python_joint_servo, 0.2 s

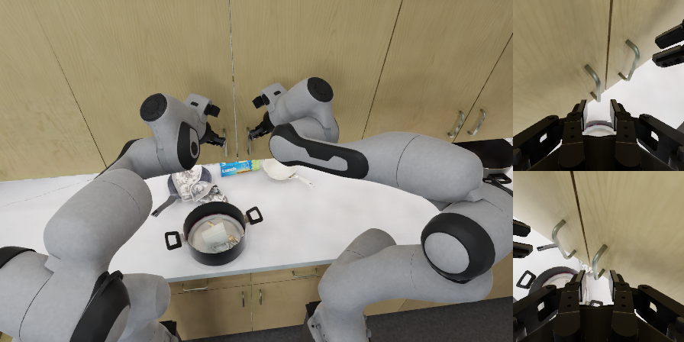R joints 38 -40 -15 -149 -3 149 -55, 440 -99 492, 52 38 -77, 57 -82 -2, 28. L joints -5 -38 -24 -146 -35 147 -14, 428 34 486, 52 -37 -77, -60 -80 -2, 28. Camera -373 10 1149, 70 -9 -71, -13 -99 0
right.servo_j([0.662, -0.701, -0.255, -2.598, -0.049, 2.596, -0.952])
right.gripper.move(0.028)
left.servo_j([-0.081, -0.664, -0.425, -2.542, -0.614, 2.562, -0.245])
left.gripper.move(0.028)

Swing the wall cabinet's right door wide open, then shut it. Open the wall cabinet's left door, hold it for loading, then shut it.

right.servo_j([0.671, -0.723, -0.265, -2.624, -0.068, 2.611, -0.956])
left.servo_j([-0.067, -0.635, -0.439, -2.525, -0.626, 2.568, -0.258])
